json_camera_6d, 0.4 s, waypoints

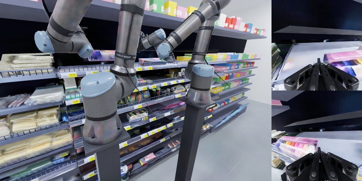R -61 -319 952, -77 22 60, 60 -5 80, 0. L -376 -274 818, -21 14 97, 95 -19 23, 0. Camera 732, 0 -95 -31
{"right": {"position": [-0.061, -0.319, 0.952], "rotation": [-0.205, -0.975, 0.088, 0.602, -0.054, 0.797], "gripper": 0.000}, "left": {"position": [-0.376, -0.274, 0.818], "rotation": [-0.215, -0.972, 0.091, 0.954, -0.189, 0.232], "gripper": 0.000}}

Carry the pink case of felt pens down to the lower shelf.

{"right": {"position": [-0.063, -0.308, 0.920], "rotation": [-0.220, -0.969, 0.114, 0.595, -0.040, 0.803], "gripper": 0.000}, "left": {"position": [-0.372, -0.264, 0.787], "rotation": [-0.225, -0.968, 0.111, 0.955, -0.196, 0.224], "gripper": 0.000}}
